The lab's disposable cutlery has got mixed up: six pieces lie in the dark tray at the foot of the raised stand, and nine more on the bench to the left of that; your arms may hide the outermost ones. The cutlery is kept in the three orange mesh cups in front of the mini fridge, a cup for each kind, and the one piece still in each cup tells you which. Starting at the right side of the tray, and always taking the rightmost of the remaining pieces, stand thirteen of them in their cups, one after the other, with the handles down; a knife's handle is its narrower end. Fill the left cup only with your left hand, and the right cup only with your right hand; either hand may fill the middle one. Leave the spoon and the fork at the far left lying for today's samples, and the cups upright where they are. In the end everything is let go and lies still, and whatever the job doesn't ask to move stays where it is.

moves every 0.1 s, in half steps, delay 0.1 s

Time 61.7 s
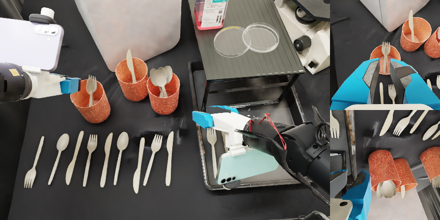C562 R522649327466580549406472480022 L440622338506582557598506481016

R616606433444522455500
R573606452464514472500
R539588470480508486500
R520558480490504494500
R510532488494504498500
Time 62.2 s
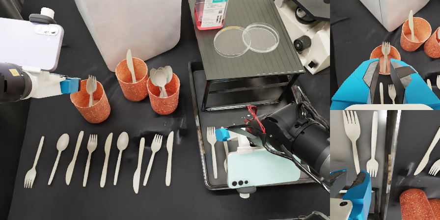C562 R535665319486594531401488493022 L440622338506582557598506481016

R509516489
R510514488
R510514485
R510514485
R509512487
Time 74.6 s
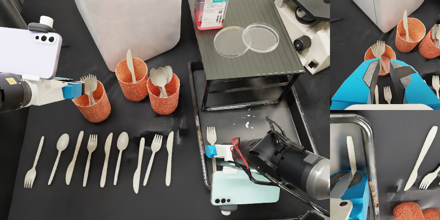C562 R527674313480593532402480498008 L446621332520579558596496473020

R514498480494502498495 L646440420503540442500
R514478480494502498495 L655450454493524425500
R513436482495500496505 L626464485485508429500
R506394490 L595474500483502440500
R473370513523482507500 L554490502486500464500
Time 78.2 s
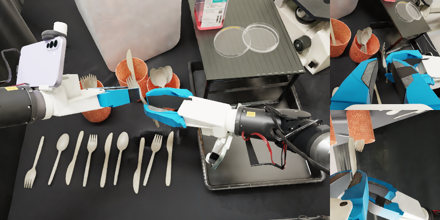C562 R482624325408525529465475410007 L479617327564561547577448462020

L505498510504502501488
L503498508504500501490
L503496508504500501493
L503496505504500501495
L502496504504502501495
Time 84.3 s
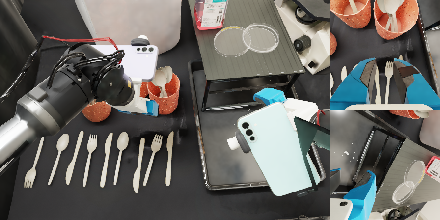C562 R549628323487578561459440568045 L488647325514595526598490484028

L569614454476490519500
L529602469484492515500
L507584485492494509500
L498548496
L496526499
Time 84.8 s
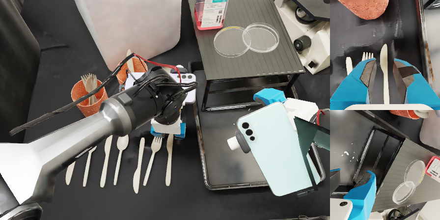C562 R549628323487578561459440568045 L497665320506598518599496488028

L495512496
L494510495
L492510493
L492510493
L494510495
L494508495
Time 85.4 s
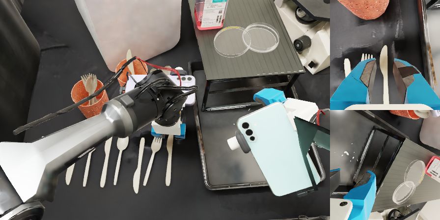C562 R549628323487578561459440568045 L497666320506598518599496489028

L495504496
L497502497
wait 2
L497516497
L498534496
L501540498
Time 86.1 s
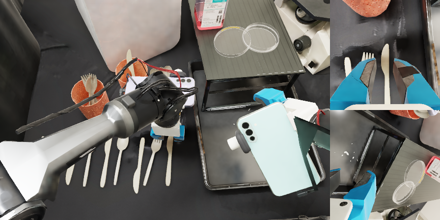C562 R549628323487578561459440568045 L495669319504599516599498490028

L506538502
L507526504
L507518504
L506512502501502498495
L504510501501502498495
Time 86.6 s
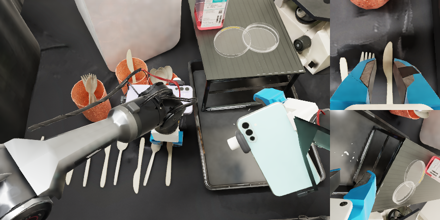C562 R549628323487578561459440568045 L495674318504599516599498490026

L502510501501500498490
L501510498501500498490
L501512498500500497490
L501512496498500499492
L503490497498500499493
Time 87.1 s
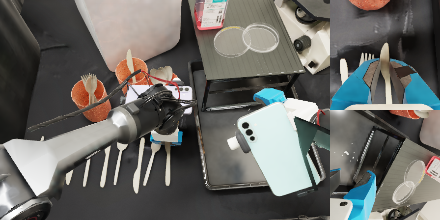C562 R549628323487578561459440568045 L495674319504598517599498489014

L503468497498500499495
L498422499501502496495
L499376504504504493505
L495340527518512482500
L488324545530520471500
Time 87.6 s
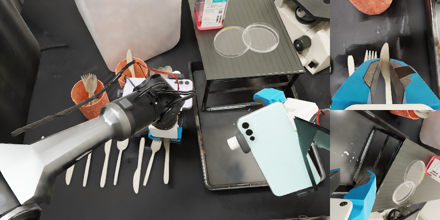C562 R549628323487578561459440568045 L494660319506598519599496487014

L476332574546524468500
L469340595557524467500
L465358615566520472500
L463366629572516475500
L462368636577512481500
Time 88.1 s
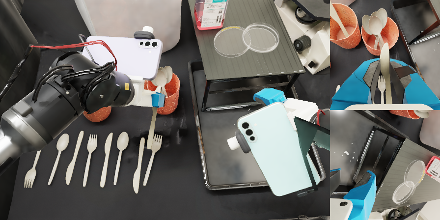C562 R549628323487578561459440568045 L486632338529582549594486469014

L457366639580508487500
L451364640585502494500
L445362640588500496500
L450396620579496500500
L450428602573494504500
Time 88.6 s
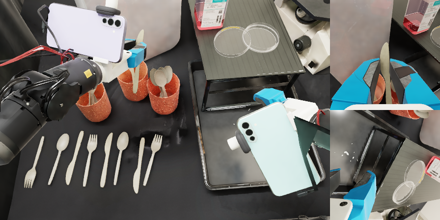C562 R549628323487578561459440568045 L476613365534546582592500462014

L469478563547494501500
L481514534527496502500
L490508515514498499500
L492488512510498498500
L497472510508498497500
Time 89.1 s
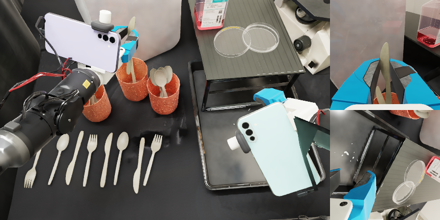C562 R549628323487578561459440568045 L473618372532533589593508463014

L495468512510498498500
L497468510510498498500
L494468510510498498500
L495474509508498497500
L498480506
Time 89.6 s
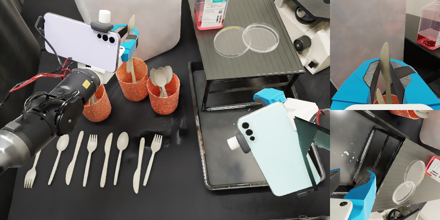C562 R549628323487578561459440568045 L473615373532530590593508464014

L499486504
L499492502
L500496500
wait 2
L498520499
L498542496
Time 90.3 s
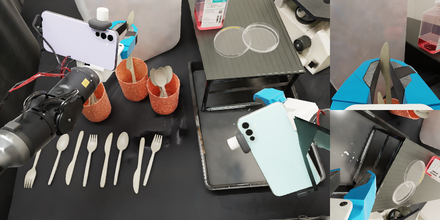C562 R549628323487578561459440568045 L473614373532527591593508465014

L495584490498500499500
L493624486494500498500
L493630484494500498500
L495616485
L498584487
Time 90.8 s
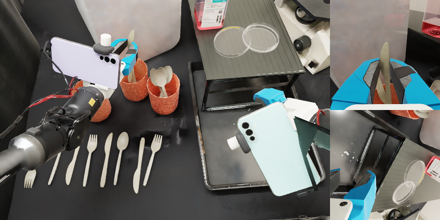C562 R549628323487578561459440568045 L471633372531528591594506466014

L498562490500502497500
L501536490500502497514
L501522490498502499514
L503516490497502500509
L502516489
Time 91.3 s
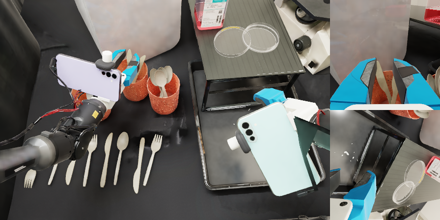C562 R549628323487578561459440568045 L470638371531526591594505466027

L496508470
L489498454
L483484419492502501500
L481476394487504500500
L502504391467506501500
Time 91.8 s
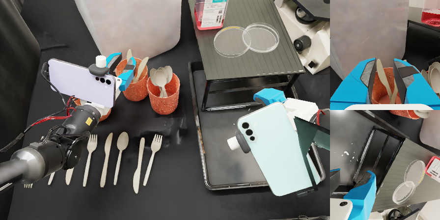C562 R549628323487578561459440568045 L467633362532527591594505466028

L522534400452508501500
L541564406435508505512
L546572410428508507512
L550574405420504513505
L550578398416502518500
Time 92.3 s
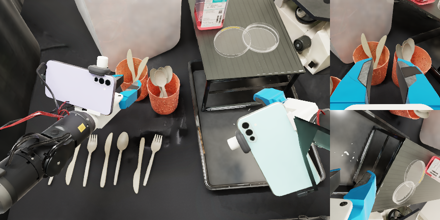C562 R549628323487578561459440568045 L475639345535559573592493461039

L548588389411494527500
L545602380406494538500
L537616377411488545500
L526622380420488550500
L507610412447490537500
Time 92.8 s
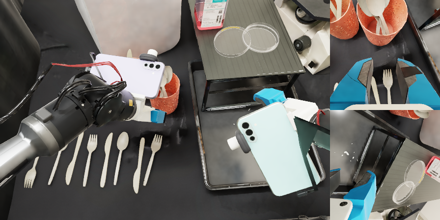C562 R549628323487578561459440568045 L488655325517595528595492470039

L490592444471494525500
L482556472487496512500
L483532483493498508500
L483520486496498507500
L483516486496498507500
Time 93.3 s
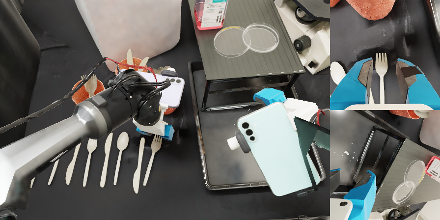C562 R549628323487578561459440568045 L489664321509598518596496473039

L483516483493500508500
L482516482493500508500
L483514483495500506500
L486510485495500506500
L491506489
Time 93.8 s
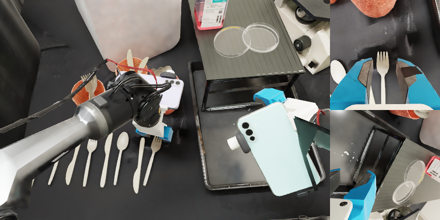C562 R549628323487578561459440568045 L488666319507598517596498473039

L495502496
hold
hold
hold
L503498503
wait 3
L502514501
L503532500
L503540500
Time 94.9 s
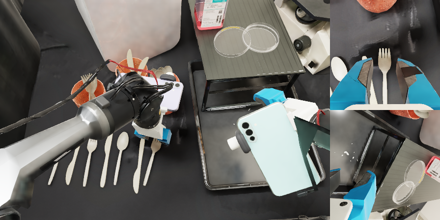C562 R549628323487578561459440568045 L487667318506599516596499473039

L503542500
L501534498
L501526498
L500520497501500498495
L498518496501502498495
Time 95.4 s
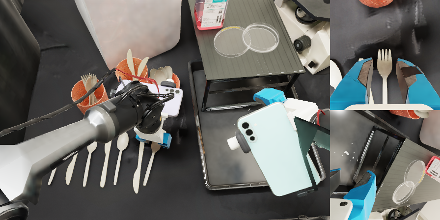C562 R549628323487578561459440568045 L487674318505599516596499474036

L497514495501502498490
L498510496501500498490
L495512496500500500490
L491512495500500500490
L490492494499500502490
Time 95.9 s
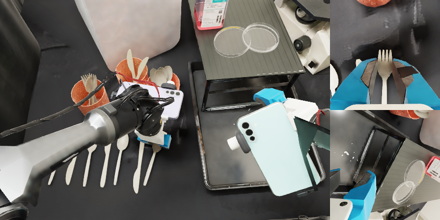C562 R549628323487578561459440568045 L488674318507598516596498473024

L490472494499500502495
L480430504504500495495
L477388517509500489495
L462362544527502475505
L450356565538502464500
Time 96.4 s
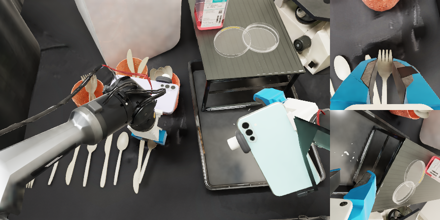C562 R549628323487578561459440568045 L484661320510597521596496473024

L435362576551500462500
L430368582560500464500
L425368584569496469500
L423364587575494475500
L417360584580488484500
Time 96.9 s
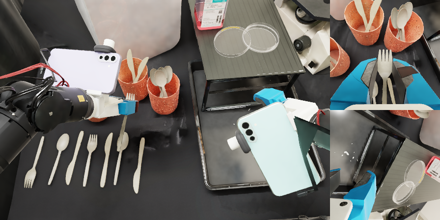C562 R549628323487578561459440568045 L468635336530577556594485470024

L410356583583482489500
L398356579583474495500
L389356574584470501500
L395398558571468503500
L407438544559470506500
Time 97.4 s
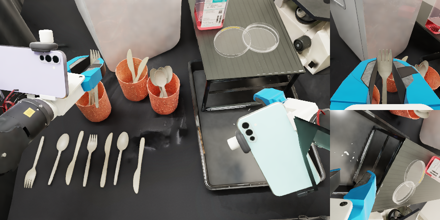C562 R549628323487578561459440568045 L450612351521537590598496479024

L438484526537480503500
L465512513521488503500
L484510507511494499500
L489500504507496501500
L492488503507498501500
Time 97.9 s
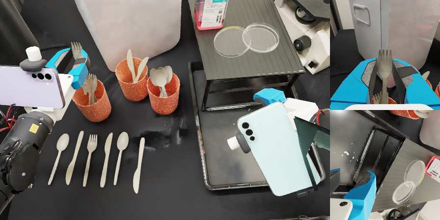C562 R549628323487578561459440568045 L443615354513526596599499487024

L492484503507498501500
L492486503507498501500
L492488503506498500500
L492490503
L496494502
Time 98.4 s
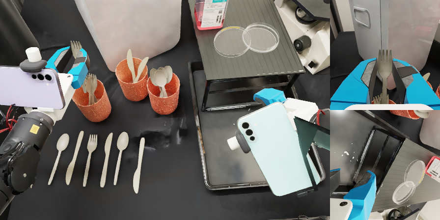C562 R549628323487578561459440568045 L443613354513523596599500487024

L497498500
hold
hold
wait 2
L497524497
L497548495
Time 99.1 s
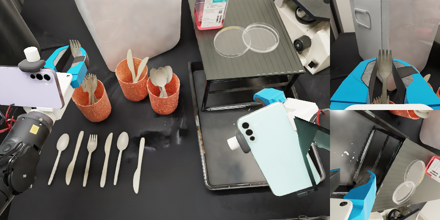C562 R549628323487578561459440568045 L443613354512523597599500487024

L497588492500500497500
L499612489
L500610487501500496500
L500592487504500495500
L501560493507500495500
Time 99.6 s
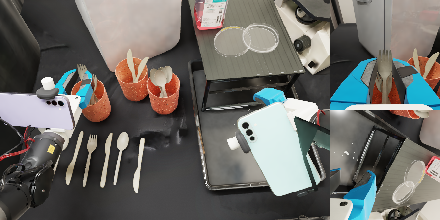C562 R549628323487578561459440568045 L441637351511525596599499489024

L503538497507500495500
L504514498505502497514
L504502498504502498514
L505498497501502498508
L505500497
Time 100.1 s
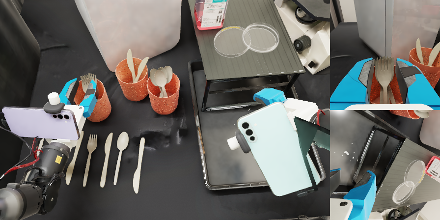C562 R549628323487578561459440568045 L441641351511522597599499489037

L503496481
L500488466
L500468448501500498500
L498452438503500497500
L515456434495506488500
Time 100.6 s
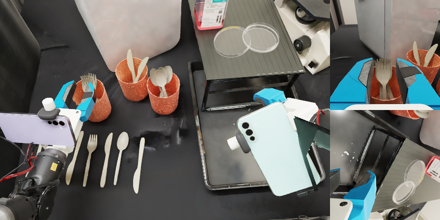C562 R549628323487578561459440568045 L440635344511519598599499489037

L535468435484510479500
L563510433464516472495
L584536433450522473495
L595562421433520477495
L598576408422518483500
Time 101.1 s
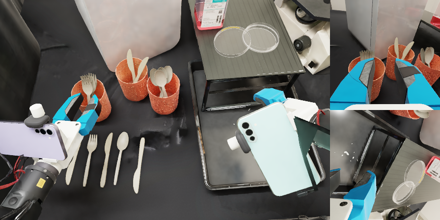C562 R549628323487578561459440568045 L452635331525538589596481481031

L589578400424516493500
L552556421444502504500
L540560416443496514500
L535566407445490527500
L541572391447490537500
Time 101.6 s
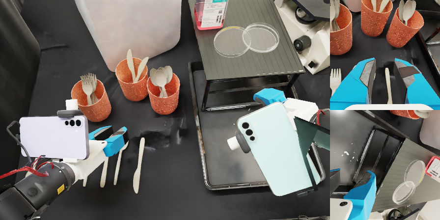C562 R549628323487578561459440568045 L469647312530573561595474484030

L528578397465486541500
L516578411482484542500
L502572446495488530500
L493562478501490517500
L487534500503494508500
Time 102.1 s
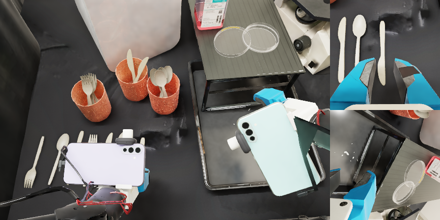C562 R549628323487578561459440568045 L475664295509587549600495492030

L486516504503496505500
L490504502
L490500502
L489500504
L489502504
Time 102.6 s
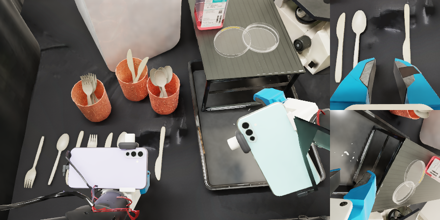C562 R549628323487578561459440568045 L475665295508587549600495492030

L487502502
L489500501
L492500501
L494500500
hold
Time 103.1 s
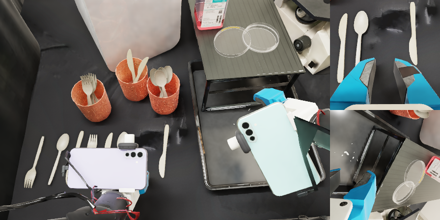C562 R549628323487578561459440568045 L474666295507586550600496493030

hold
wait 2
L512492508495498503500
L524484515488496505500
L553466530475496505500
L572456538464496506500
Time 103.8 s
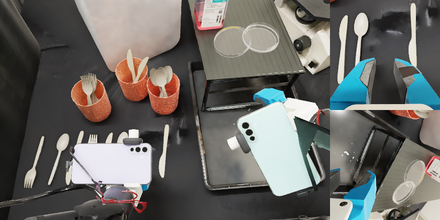C562 R549628323487578561459440568045 L477664298502589545600500496030

L586470545453506499500
L590490546447514494500
L562524527461512493500
L534548506477508493500
L515538495491502495500
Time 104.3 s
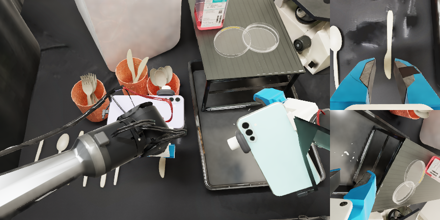C562 R549628323487578561459440568045 L489664306502598519600500492030

L513518500497500495500
L513502503500500494500
L513498503500500494500
L513496503500500494500
L513496503500500494500
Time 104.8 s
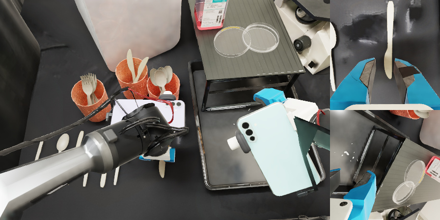C562 R549628323487578561459440568045 L490667305502599517600499491030

L510496503
L507496504
L506496502
L505496504
L503496503
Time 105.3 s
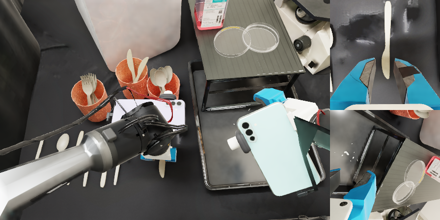C562 R549628323487578561459440568045 L491667305504599517600498492030

hold
hold
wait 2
L500518500
L500534500
L498544499
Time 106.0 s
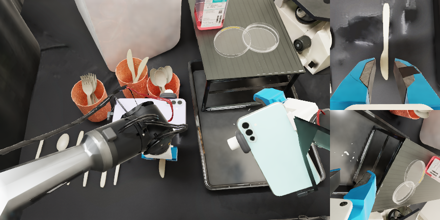C562 R549628323487578561459440568045 L492668306505598517600496491030

L493546496
L491536495
L488530495
L487524494499498502495
L485522493500498503495
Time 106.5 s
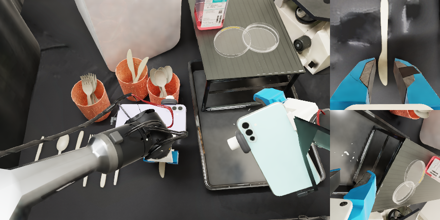C562 R549628323487578561459440568045 L492673305506598517599496491028

L485518495500498503490
L487514494500498503490
L488514495500500503490
L491512495499500502491
L491490495499498502493
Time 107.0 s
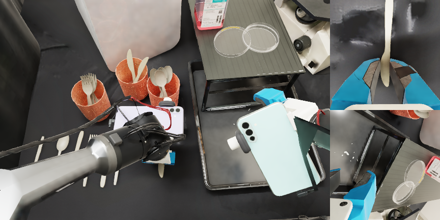C562 R549628323487578561459440568045 L491674305505598517600497491014

L491468495499500502493
L488432490495474493495
L485398487493450484495
L482392506495418469505
L478400526496396459500
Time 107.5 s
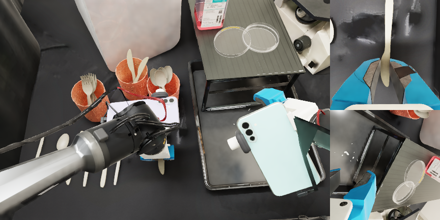C562 R549628323487578561459440568045 L490661305509598517599489513014

L478410553499386452500
L484412571503384447500
L487408586506386441500
L490404597511388435500
L488400606510390430500
